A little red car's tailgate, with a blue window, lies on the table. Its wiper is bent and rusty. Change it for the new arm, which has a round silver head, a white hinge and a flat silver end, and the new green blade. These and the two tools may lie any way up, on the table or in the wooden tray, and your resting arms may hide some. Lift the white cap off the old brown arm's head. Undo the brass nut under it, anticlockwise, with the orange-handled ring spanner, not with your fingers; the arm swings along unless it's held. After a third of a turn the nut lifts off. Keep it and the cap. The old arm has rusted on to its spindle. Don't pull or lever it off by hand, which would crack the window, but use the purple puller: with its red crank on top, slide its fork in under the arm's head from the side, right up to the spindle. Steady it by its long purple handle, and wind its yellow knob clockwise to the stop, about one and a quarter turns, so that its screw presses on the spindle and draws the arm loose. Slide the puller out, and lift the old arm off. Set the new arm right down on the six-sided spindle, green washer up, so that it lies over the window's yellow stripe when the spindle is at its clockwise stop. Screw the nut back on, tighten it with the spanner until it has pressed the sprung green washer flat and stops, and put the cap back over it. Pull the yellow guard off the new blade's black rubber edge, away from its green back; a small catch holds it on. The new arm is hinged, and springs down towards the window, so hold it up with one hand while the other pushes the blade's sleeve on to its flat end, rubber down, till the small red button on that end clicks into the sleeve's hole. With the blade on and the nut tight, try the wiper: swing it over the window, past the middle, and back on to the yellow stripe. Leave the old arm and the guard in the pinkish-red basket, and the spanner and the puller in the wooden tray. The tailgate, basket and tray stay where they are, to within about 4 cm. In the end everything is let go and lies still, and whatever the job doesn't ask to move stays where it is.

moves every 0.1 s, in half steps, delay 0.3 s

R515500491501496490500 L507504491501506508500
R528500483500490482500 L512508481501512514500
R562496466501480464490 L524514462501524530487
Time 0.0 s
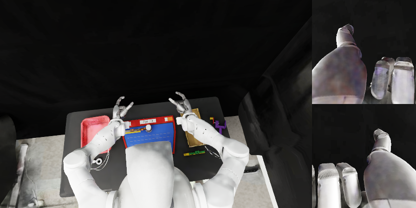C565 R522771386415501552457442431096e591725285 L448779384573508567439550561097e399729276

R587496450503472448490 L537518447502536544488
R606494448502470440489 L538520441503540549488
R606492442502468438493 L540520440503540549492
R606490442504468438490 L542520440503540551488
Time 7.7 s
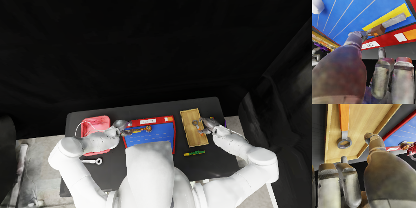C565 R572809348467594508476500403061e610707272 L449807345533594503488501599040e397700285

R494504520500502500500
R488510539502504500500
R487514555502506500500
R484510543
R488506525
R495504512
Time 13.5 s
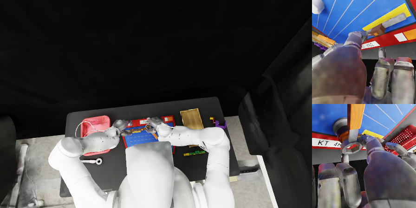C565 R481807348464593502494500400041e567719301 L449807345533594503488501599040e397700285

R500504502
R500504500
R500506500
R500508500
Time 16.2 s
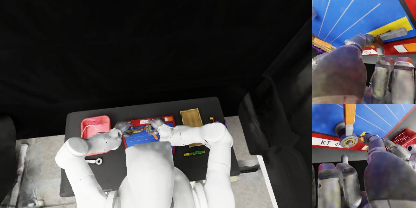C565 R485803344468595502495501400057e568711304 L450815345534594503487501599015e400707286

R507530493
R504520496
R502510500
R502506498e489494505
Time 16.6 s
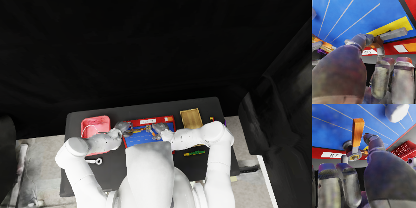C565 R491809339474597503494501400057e567708305 L450815345534594503487501599015e400707286

Re491492505
hold
hold
hold
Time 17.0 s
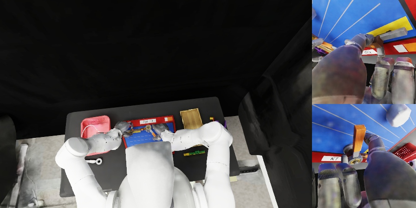C565 R491811338474597503495501400057e565709305 L450815345534594503487501599015e400707286

hold
R504500502
R508500505
R515500510
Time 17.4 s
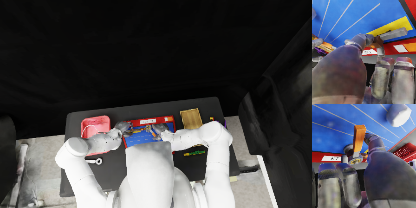C565 R492811338475597503494501400057e565709305 L450815345534594503487501599015e400707286

R523500514e497482506
R532500525e499478506
R537498536
R540500548
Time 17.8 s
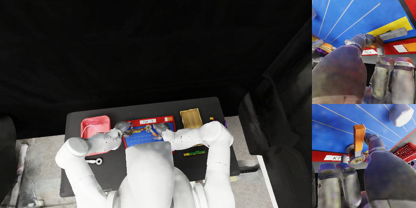C565 R494811339474597502495501400057e566708305 L450815345534594503487501599015e400707286

R539500556
R528500561
R518502562e486502503
R502500562e473506505
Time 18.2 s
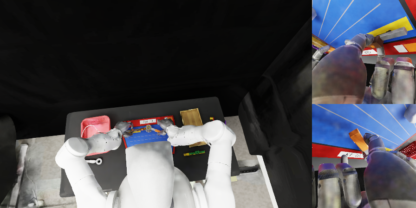C565 R501811348474597502495501400057e567706305 L451815345534594503487501599015e400707286

R490498563
R478502558
R471502555
R457502548
